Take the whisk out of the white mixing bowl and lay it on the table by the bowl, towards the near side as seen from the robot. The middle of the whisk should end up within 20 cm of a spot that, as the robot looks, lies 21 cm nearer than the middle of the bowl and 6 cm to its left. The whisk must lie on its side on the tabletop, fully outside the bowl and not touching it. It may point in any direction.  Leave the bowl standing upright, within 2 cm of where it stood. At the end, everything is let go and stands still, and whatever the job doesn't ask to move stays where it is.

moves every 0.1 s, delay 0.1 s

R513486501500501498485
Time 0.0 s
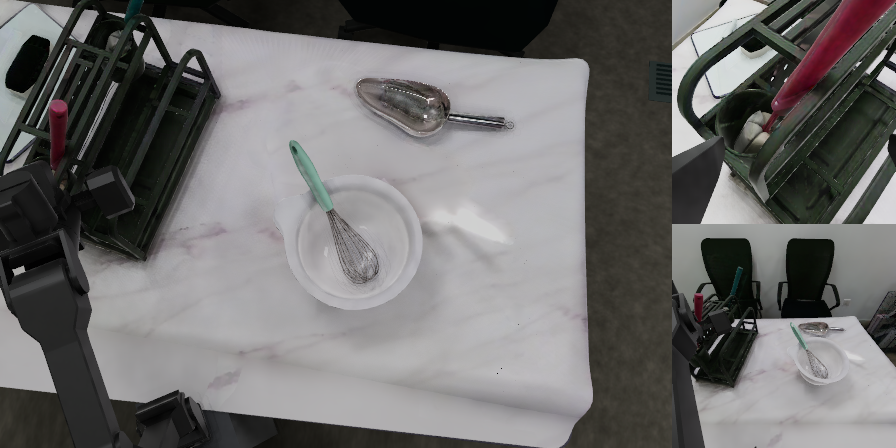C575 R405720325471565570592498539087

R525473502501502496486
R531465502502503495500
R531466501501503494500
R519479501500502497500
R506493500
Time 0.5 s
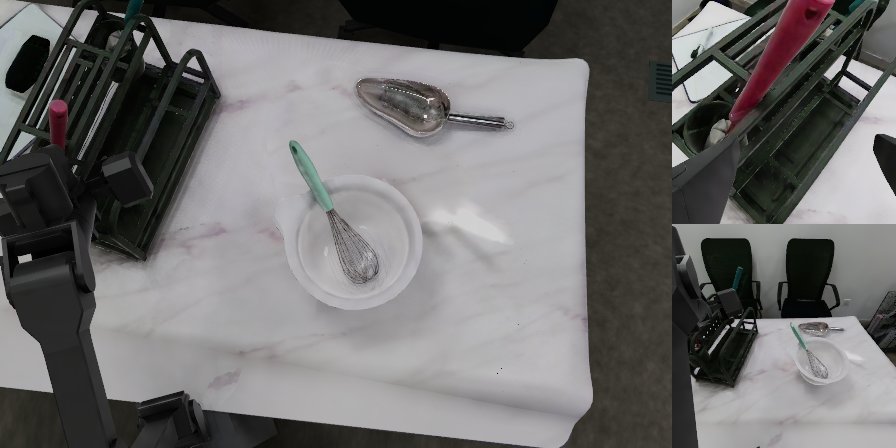C575 R417707325478566572593492535072

hold
hold
R503501502501500499500
R512504506501501497500
R526509510501503495500
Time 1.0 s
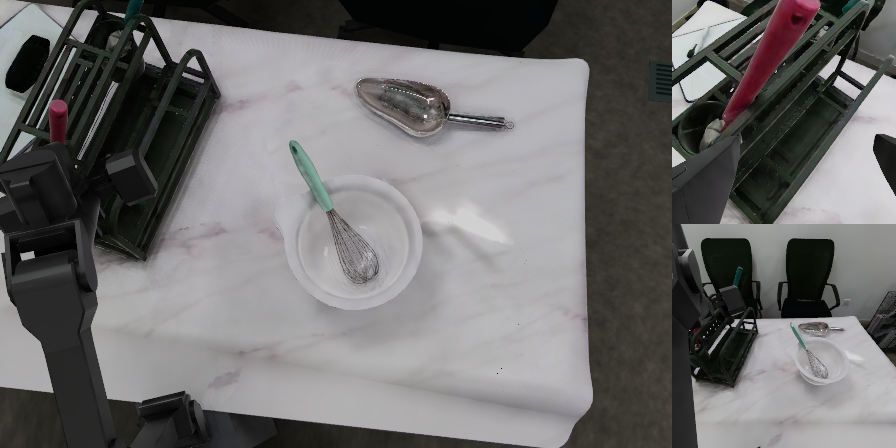C575 R418707326479566572593491535072

R538513512501504493500
R549518513500505492500
R558520511500505490500
R566522507500506489500
R570523502500506489500
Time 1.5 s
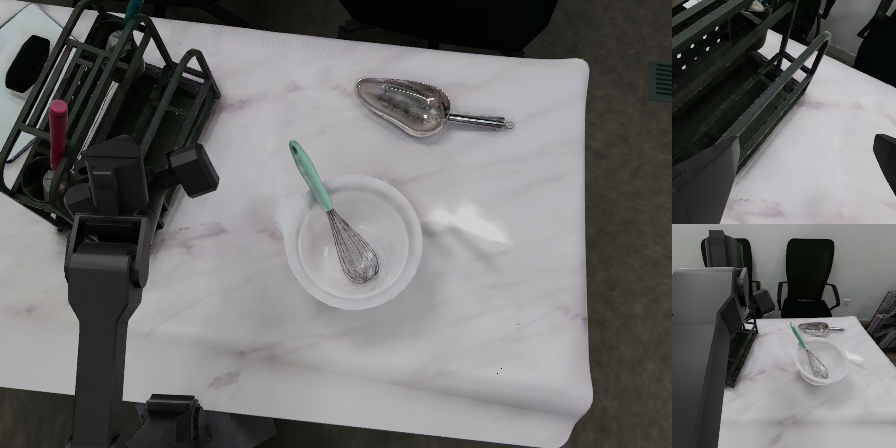C575 R441715331493568573594479528072

R571524496500506489500
R568523489499506489500
R563522484499505490500
R555519482499505492500
R545516482499504493500
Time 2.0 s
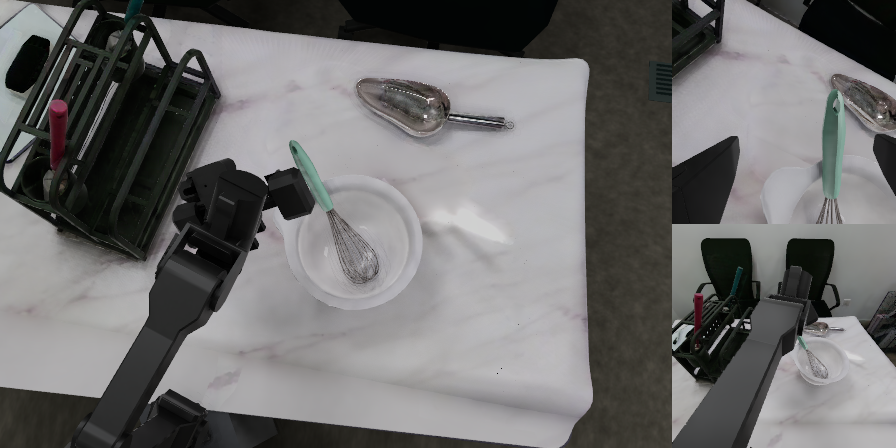C575 R475726327512568573591463519072

R533512485499503494500
R519507490499502497500
R507502496
hold
hold
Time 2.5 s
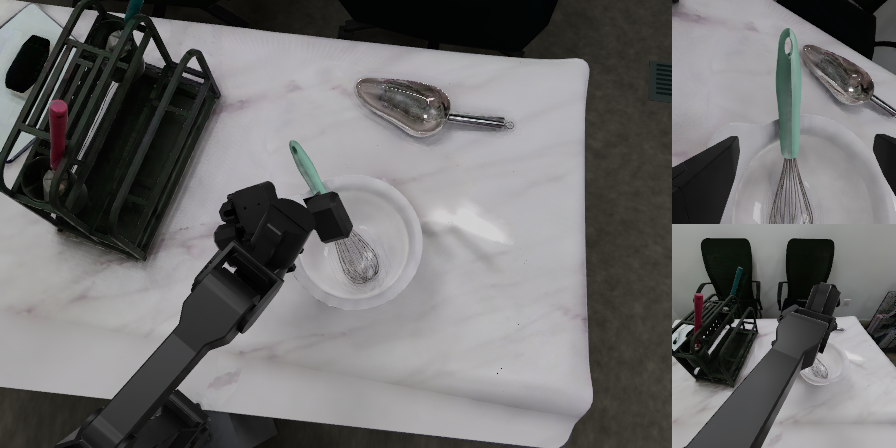C575 R486730322519568571589458516072

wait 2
R502504507
R505516524499498501500
R507529543498496502500
R506539552498495503500
R503540548498496502500
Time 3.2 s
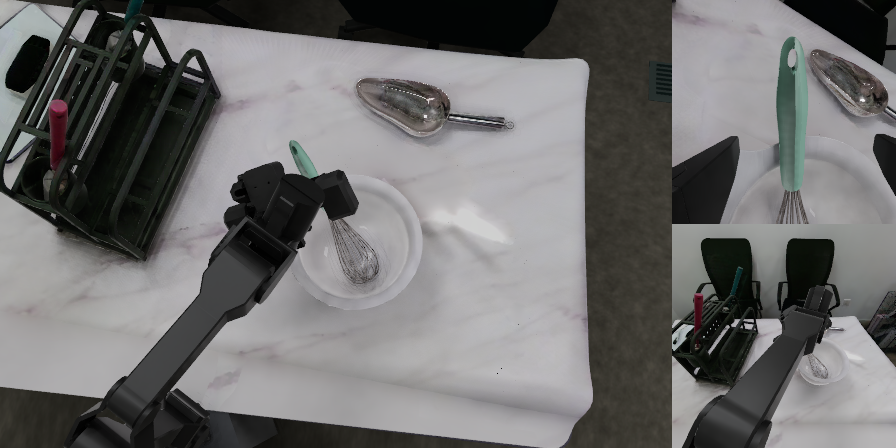C575 R488738333515569571589460520072

R500530533498497502500
R500513514
R501502503
hold
hold
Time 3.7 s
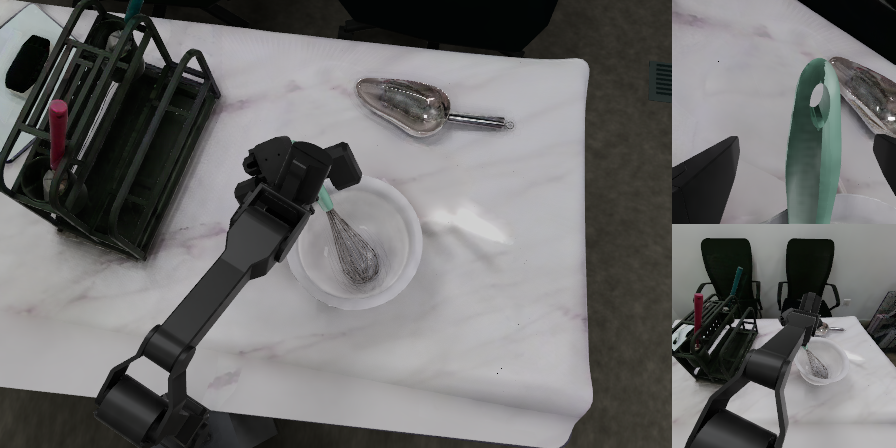C575 R488748344511571569590463524072

hold
hold
R500500500500500500460
R500500500501500500460
R500500500500500500460
R499501500500500500464
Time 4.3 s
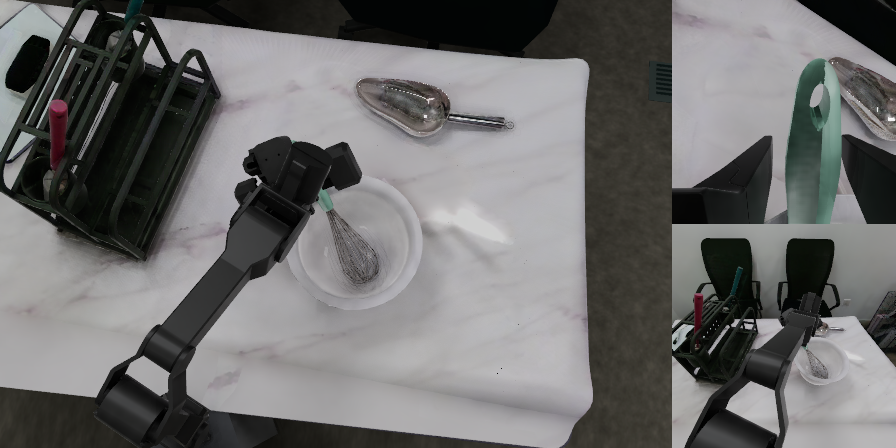C575 R488748344511571570590463524028

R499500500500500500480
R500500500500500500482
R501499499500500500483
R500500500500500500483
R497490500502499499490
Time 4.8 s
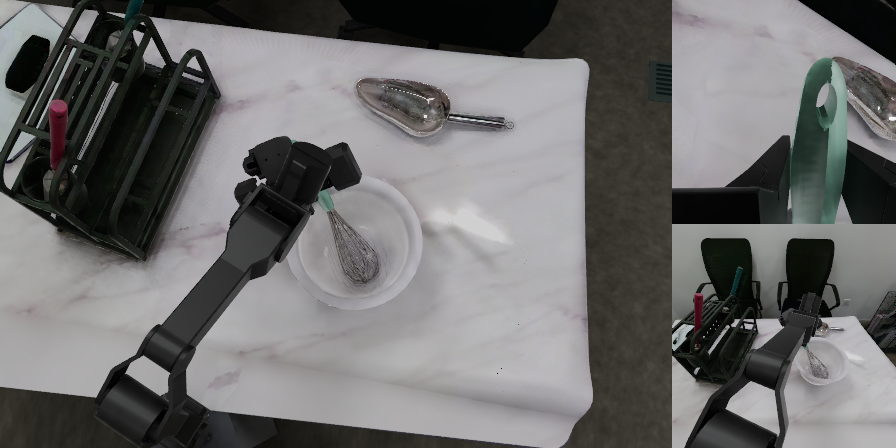C575 R488748344511571569590463524018

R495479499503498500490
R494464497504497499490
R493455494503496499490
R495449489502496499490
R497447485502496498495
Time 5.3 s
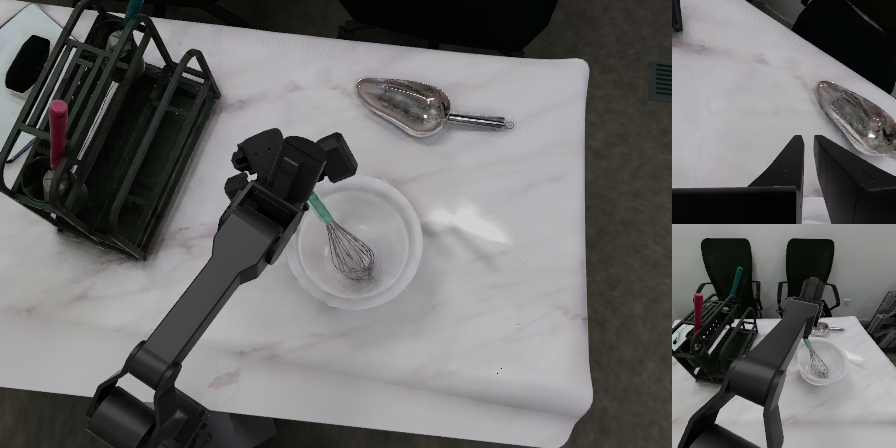C575 R486733343508567573588461526003

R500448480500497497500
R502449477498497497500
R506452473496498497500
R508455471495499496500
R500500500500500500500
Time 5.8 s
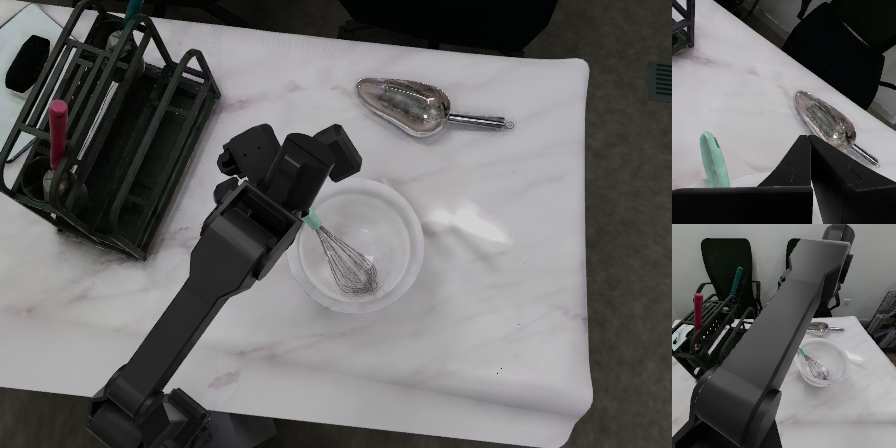C575 R487707332508568573585457531000

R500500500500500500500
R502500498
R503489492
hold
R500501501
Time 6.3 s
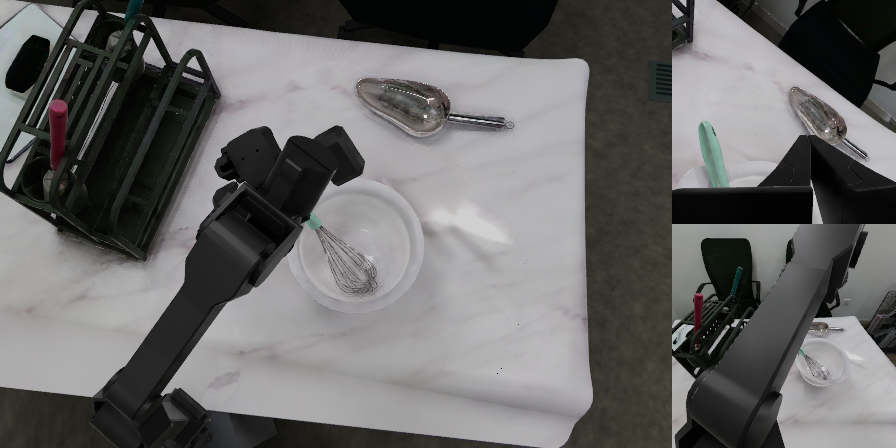C575 R488704330509569572584456531000

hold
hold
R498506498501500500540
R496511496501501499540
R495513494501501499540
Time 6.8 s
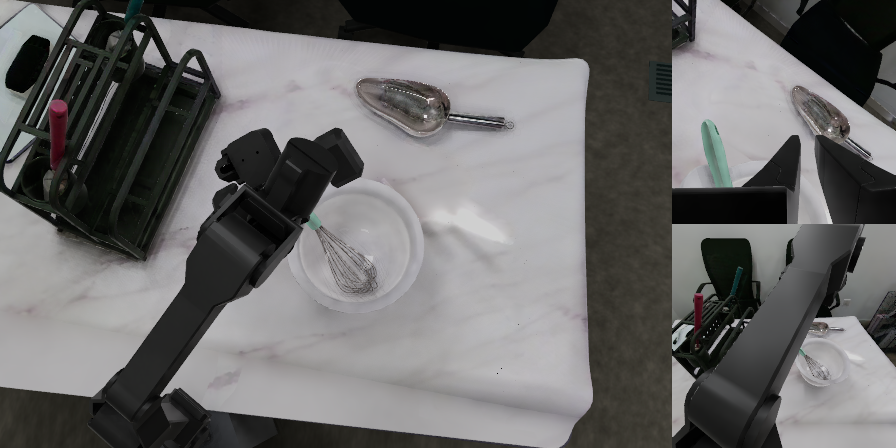C575 R487706330509569572584456531019

R496511494502501499537
R495512493502501499519
R494512494502501498509
R495512493
R496510495502500499500
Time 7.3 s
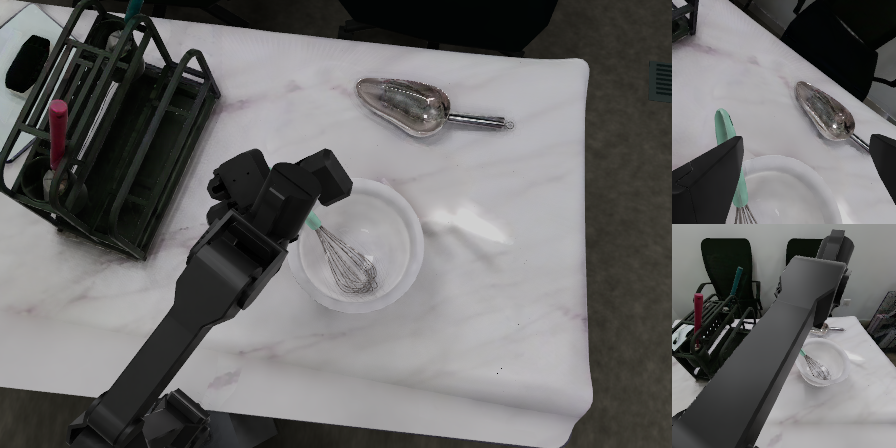C575 R485712327511566574584454529067

R496509494502501499500
R496510494
R495512494502501499500
R495512494502501498500
R495512494502501498500
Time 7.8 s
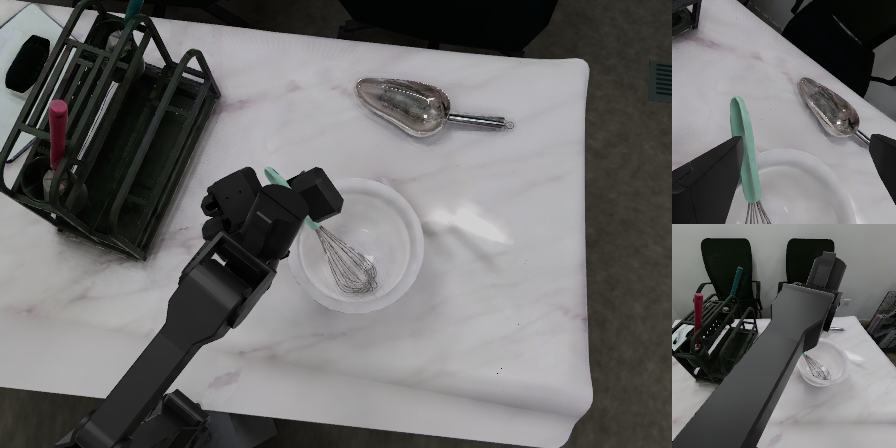C575 R482718324514564576583451526067

R495511493502501498500
R495511494
R496510495502500499500
R496508495
R497507496502501499500
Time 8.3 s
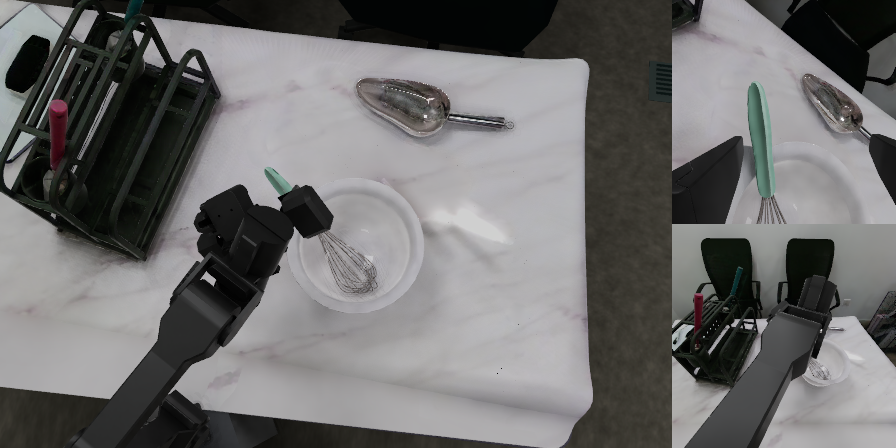C575 R480724321516561577582449524067

R496507496
R497507496
R497506496501500499500
R497506497
R497505497501500499500
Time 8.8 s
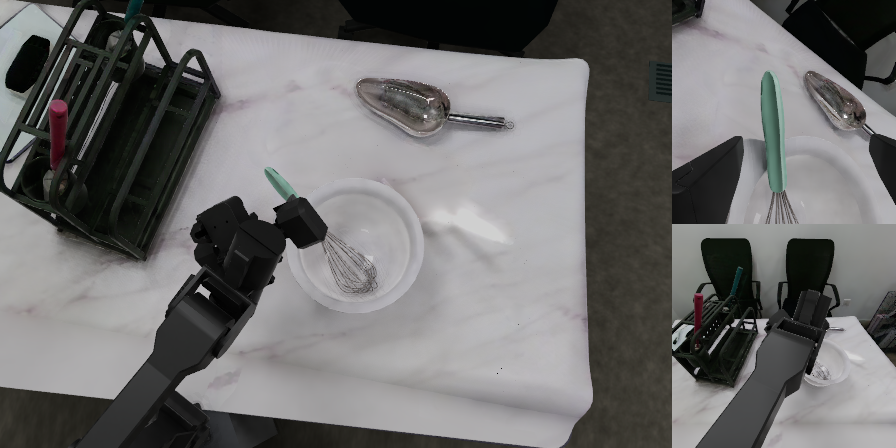C575 R478727319517560578582448522067

R498504497
R499503498501501499500
R498503498
R498504498
R499504498
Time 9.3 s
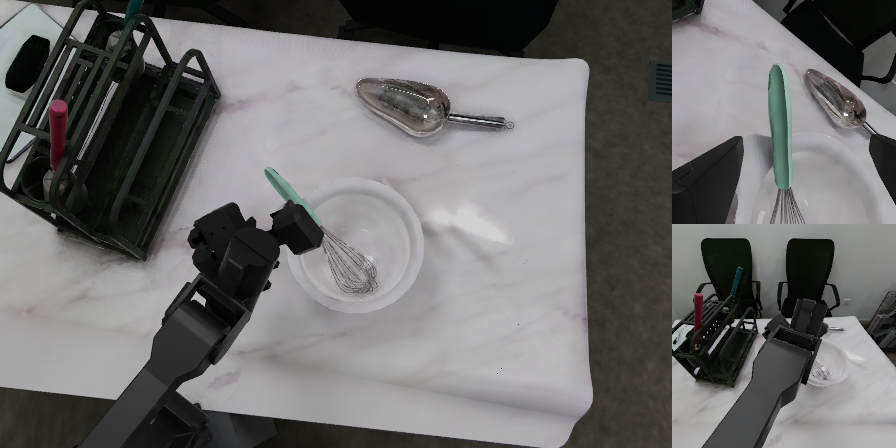C575 R478729318518559579582446521067

R499503498501500499500
R498503498
R498503498
R498503498501501500500
R498503498
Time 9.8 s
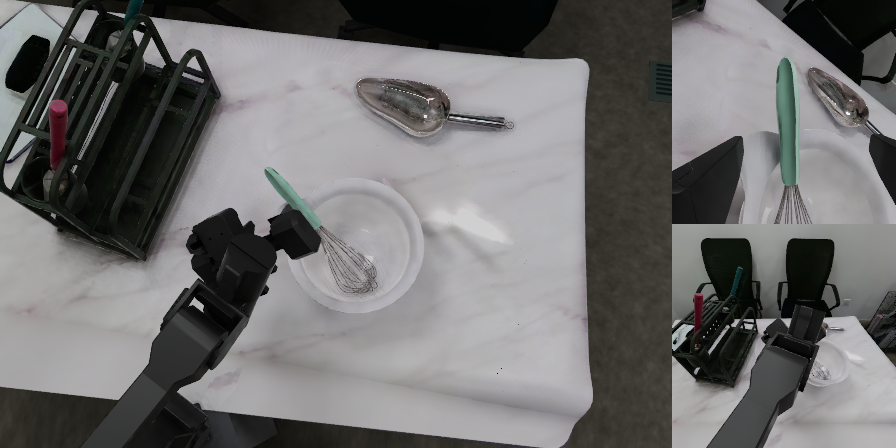C575 R477731317519558579581446520067

R499503498
R499502498
hold
hold
hold
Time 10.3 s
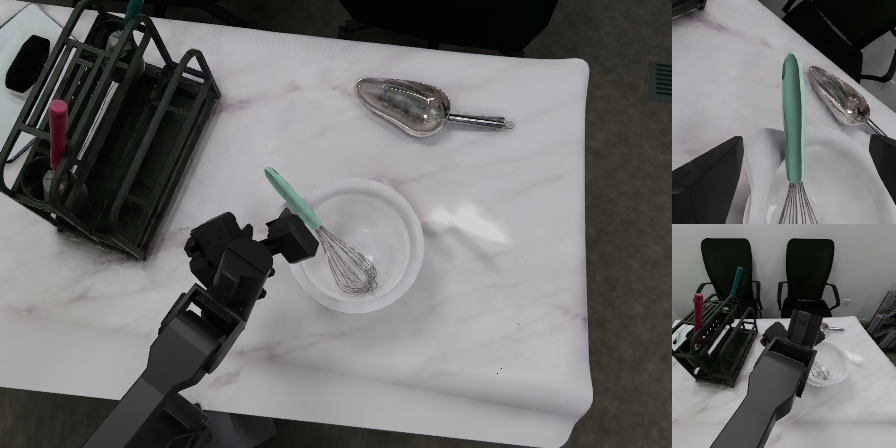C575 R476733316519557580582446519067

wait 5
R502504506
R507513520499498500500
R512526535497496501500
R512534543496495502500
R509535540496496502500
R505526527498497501500
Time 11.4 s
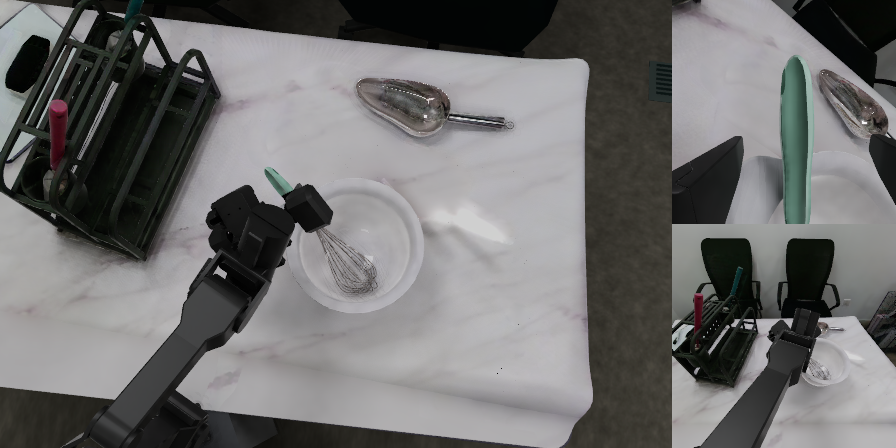C575 R480743330514561578581448526067

R502512512
R500503503
hold
hold
hold
R500501500499500500460
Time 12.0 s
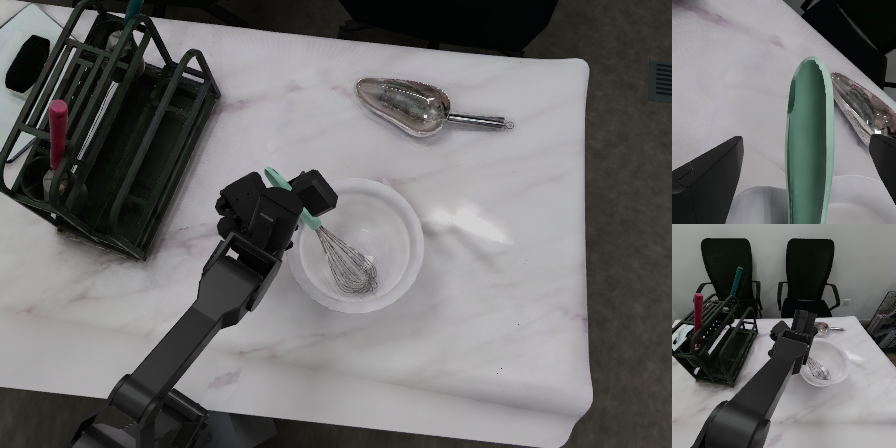C575 R481748335513562578581448528067

R500500500499500500460
R500500499500500500460
R500500500500500500468
R500500500500500500482
R501499500500500500484
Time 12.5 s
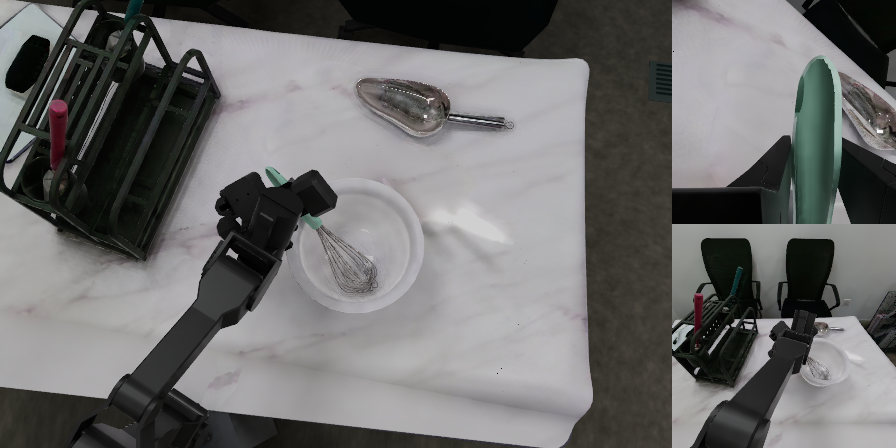C575 R481748334512562577581449528017

R500500500500500500484
R500499500500500500484
hold
hold
hold
hold
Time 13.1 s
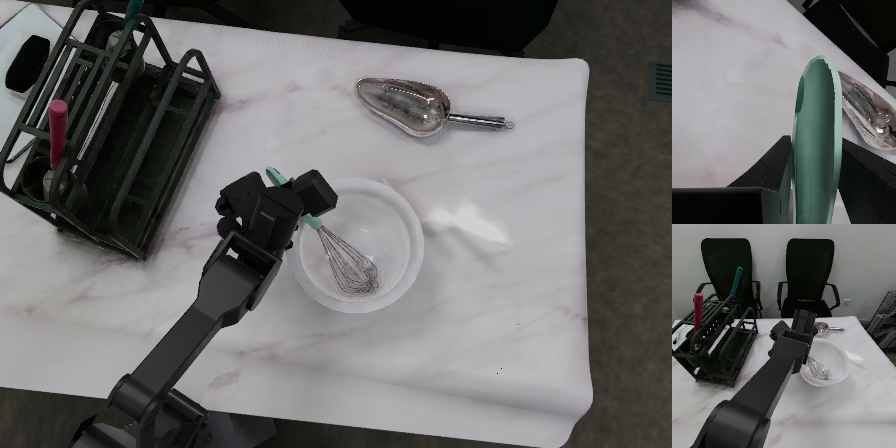C575 R481748334512562577581449528017

R501493502
R501486503501500500490
R502472505502499501490
R503465505
R505456503500498501490
R505454501
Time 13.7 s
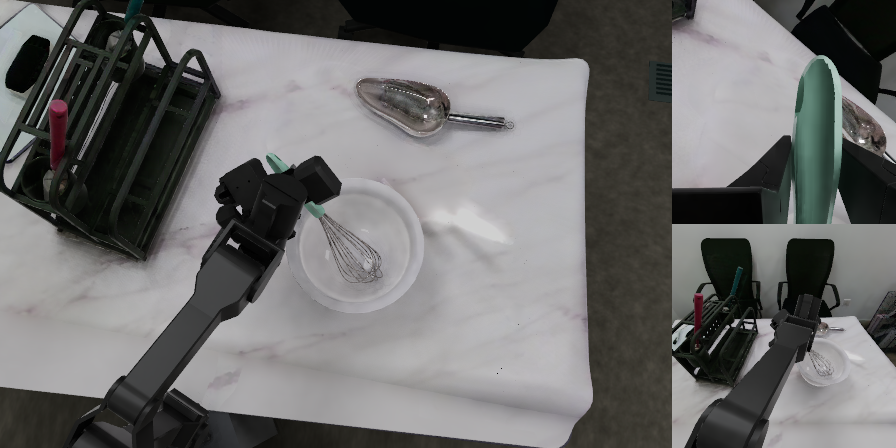C575 R482736337511561578581449528017

R507453496499499501490
R508453493498500500490
R510455488496500500490
R511455485495500499490
R512459481494501499490
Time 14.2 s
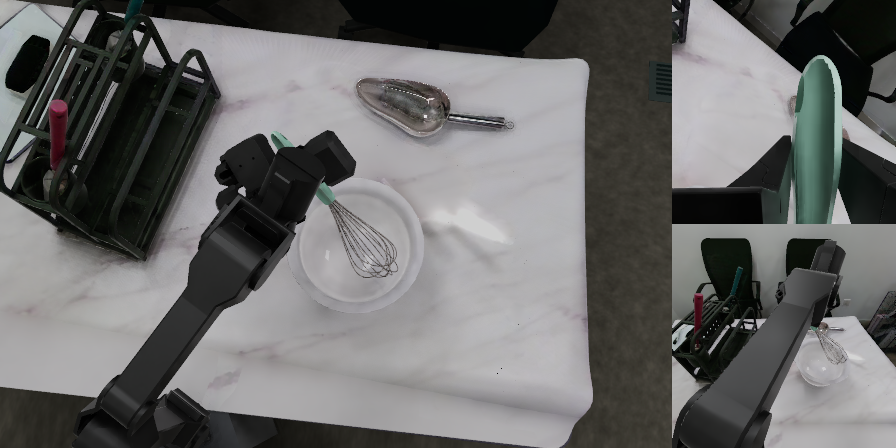C575 R487712334510564576581451531017

R512462479493502499490
R510470480494502499490
R509476483495501499490
R505488491497500499490
R501497497
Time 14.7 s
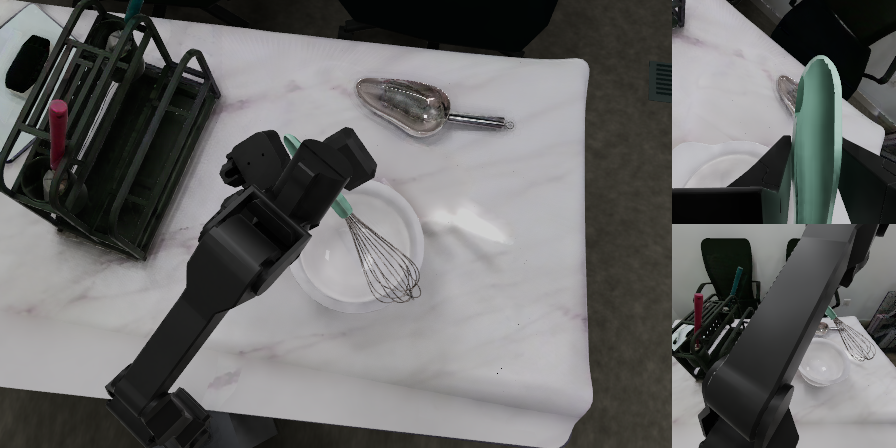C575 R492696325513571570581452534017

hold
hold
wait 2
R502502500500502501490
R508506499499505504490
R516513498497509507490
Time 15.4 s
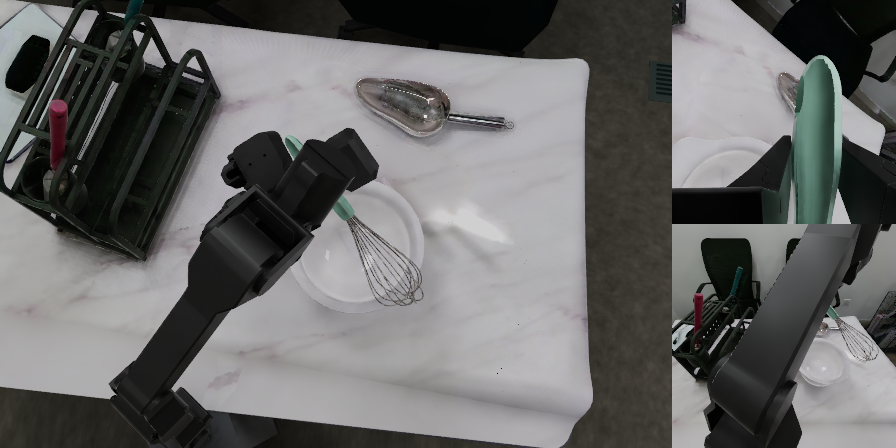C575 R493697325513571569582453533017

R525520496496514510490
R532528494495518513490
R539534491495523515490
R543539487494527517490
R546544481494530519490
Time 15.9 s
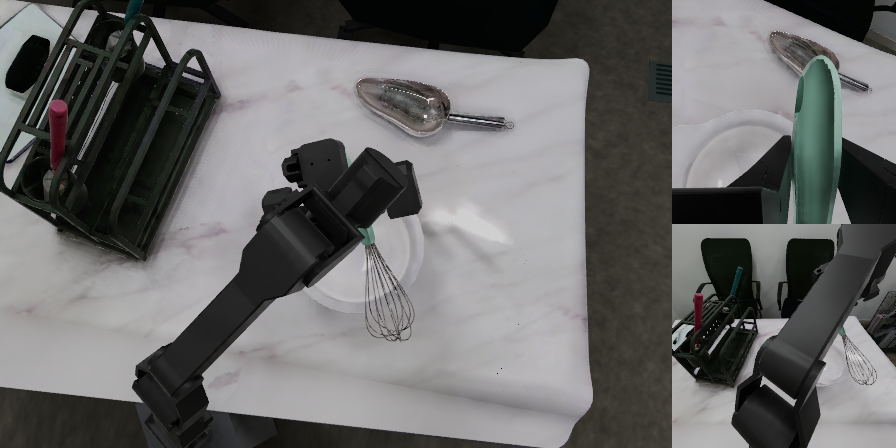C575 R508710321517580558596473509017

R547548476494532520490
R546551471493535520490
R545554465493537520490
R542555460493538520490
R538556456493539519490
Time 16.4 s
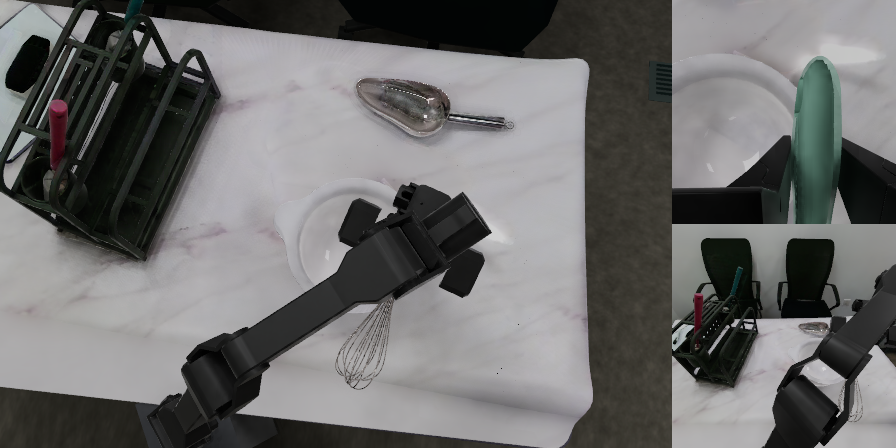C575 R530735306516592536588503452017

R533556453493539518490
R528555450493539517490
R523553450493537516490
R517550451493535515490
R512546453493533513490
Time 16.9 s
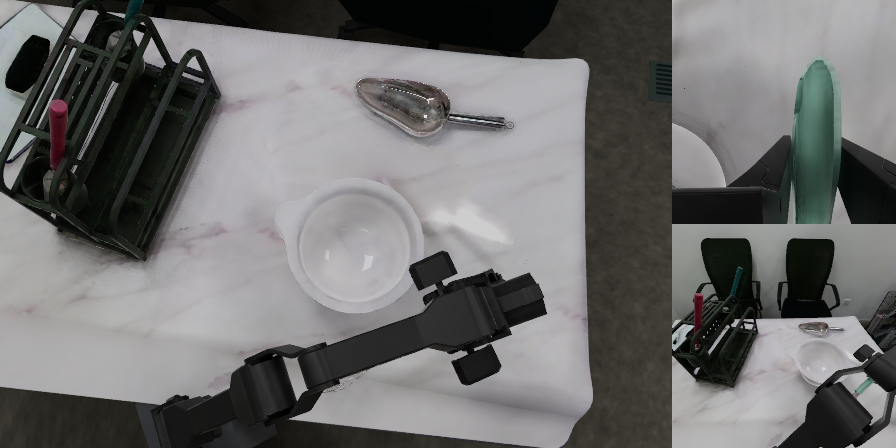C575 R544762282505599515536512408017

R507542456493531511490
R503537461493527510490
R501531467495522509490
R500524473496518507490
R499517481497513505490
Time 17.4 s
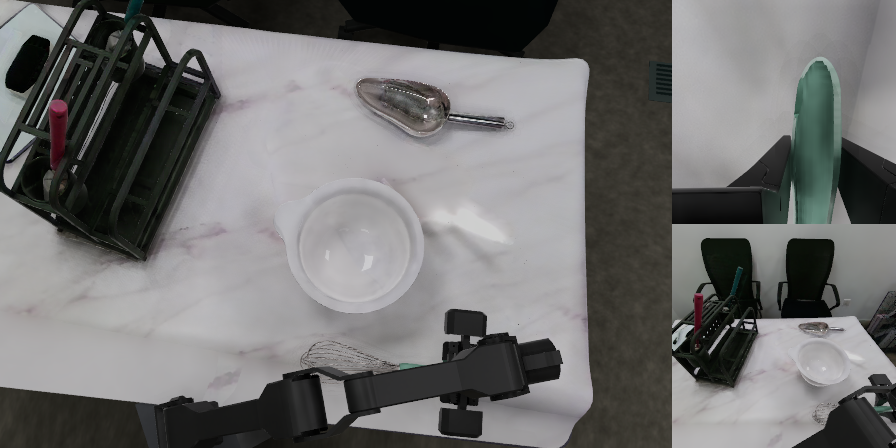C575 R546781262491600504489503401017

R499511489498508503490
R499504496499503501490
hold
hold
hold
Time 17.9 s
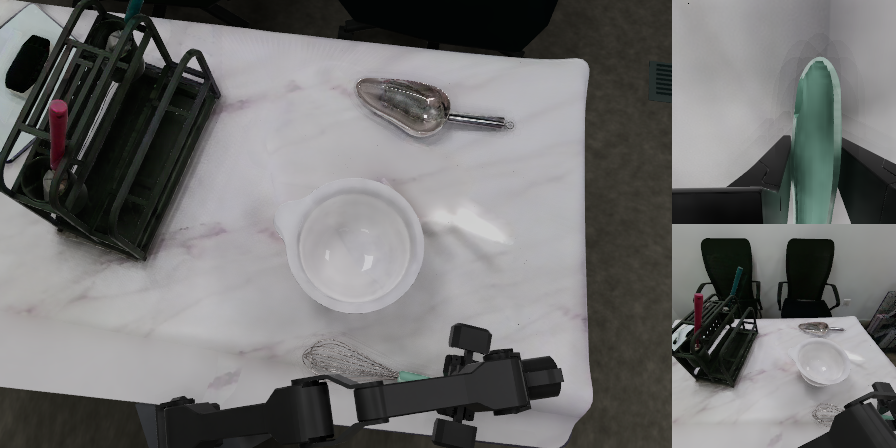C575 R546785258488599502479500402017

hold
R500501500
R500503500
R500505501
R500506500
R500504500
R499504500
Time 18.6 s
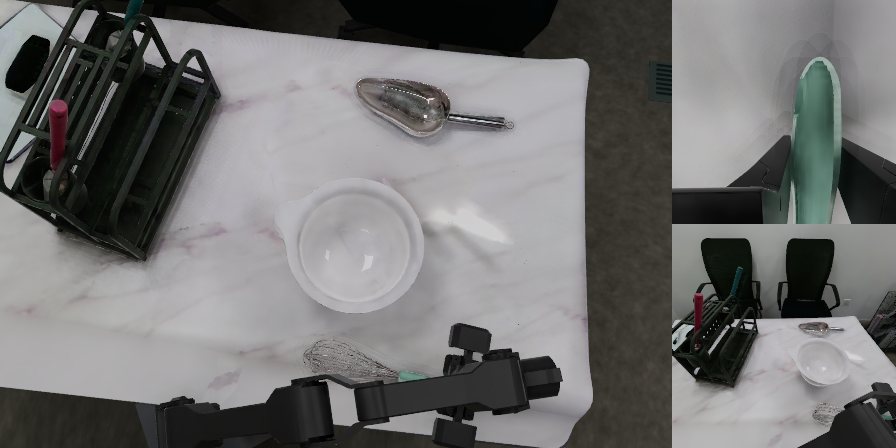C575 R546786258488599502479500402017

R499505500
R500505500
R500505500
R499504500
R499504500
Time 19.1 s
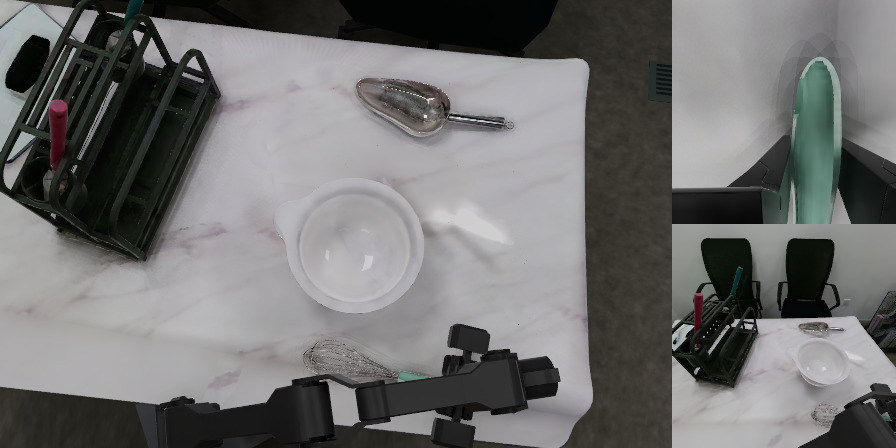C575 R546788258488599502479500402017

R500505500
R500506500
R500500500
R500500500
hold
hold
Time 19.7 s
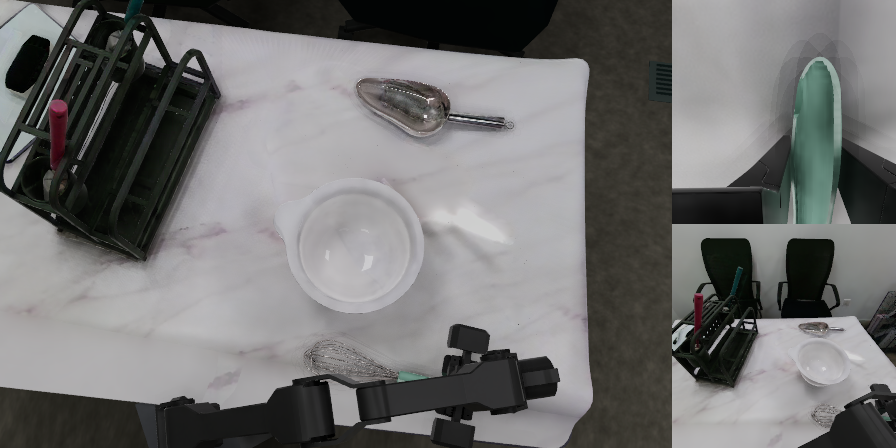C575 R546789258488599502479500402017

hold
R499502500500500500527
R499502500500500500527
R499501500500500500524
R500500500500500500500
R500500500500500500500
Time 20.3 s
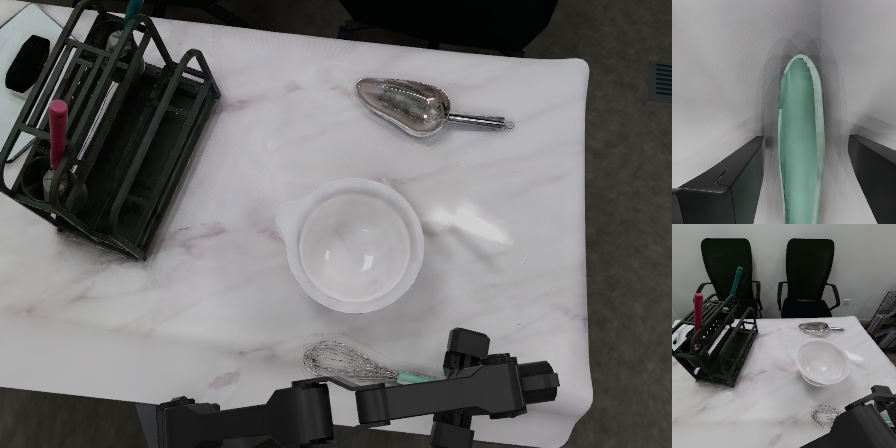C575 R546789257488599501478499402043

hold
hold
hold
hold
R501489500500500498500
R502476500501500496500
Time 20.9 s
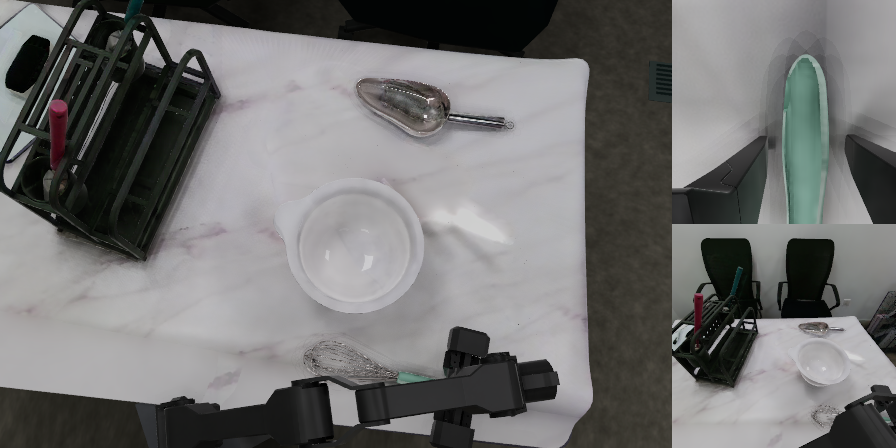C575 R546788257489599502478499402041

R503462500501500494500
R504454500501500492500
R504457499501500493500
R504461499501500494500
R502478499500500497500
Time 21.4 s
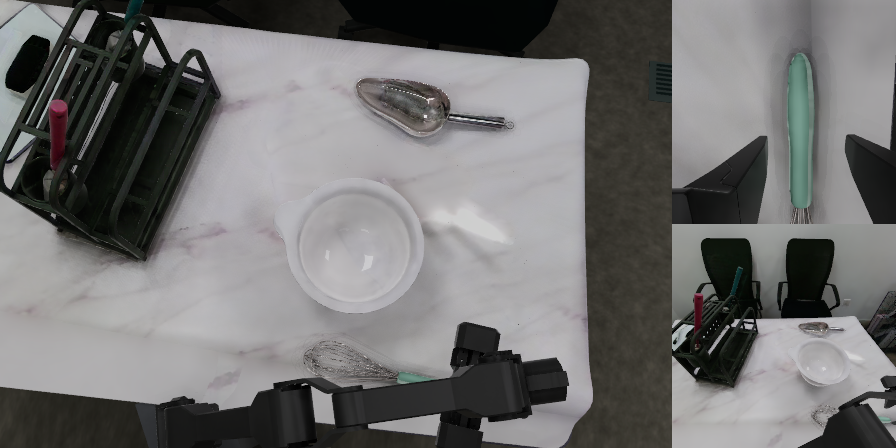C575 R548770257499600503478503402041

R501492500
hold
hold
hold
hold
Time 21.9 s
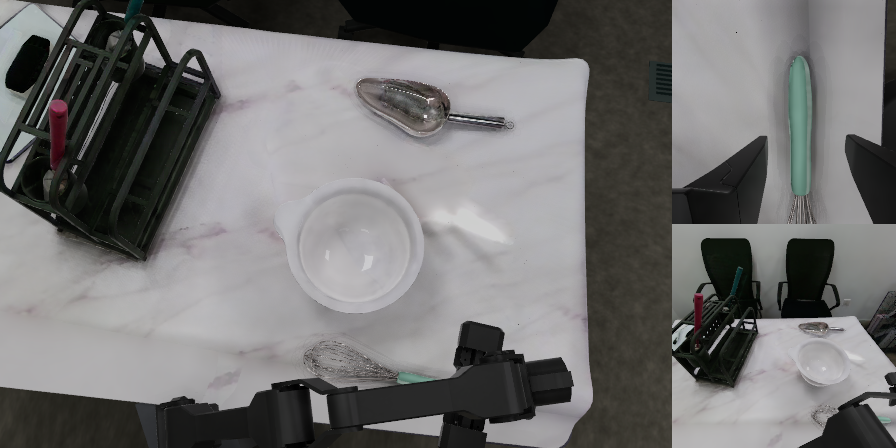C575 R549767257500600504478504403041

hold
hold
hold
hold
hold
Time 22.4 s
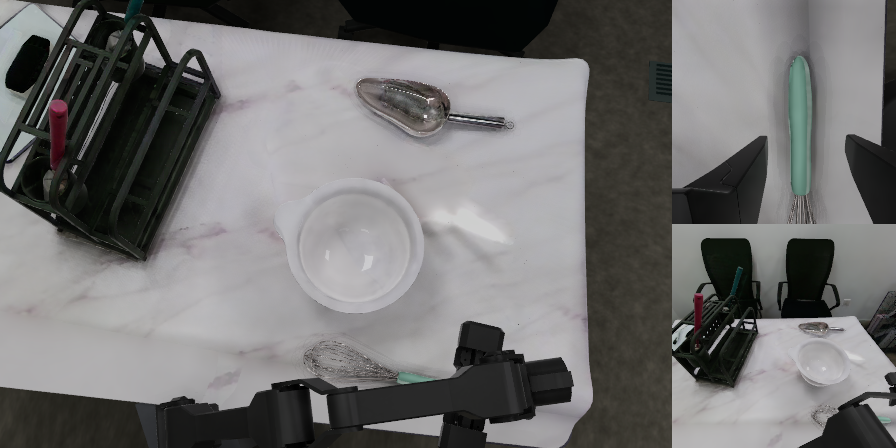C575 R549767257500600504478504403041

hold
hold
hold
hold
hold
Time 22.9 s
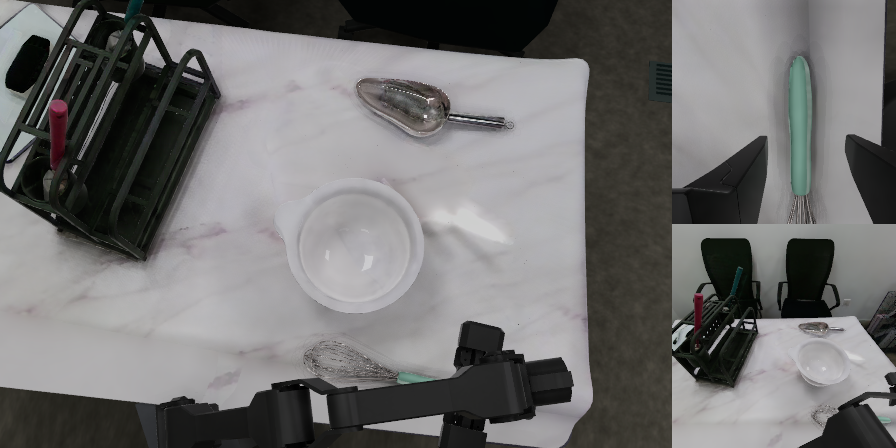C575 R549767257501600504478504403041

done
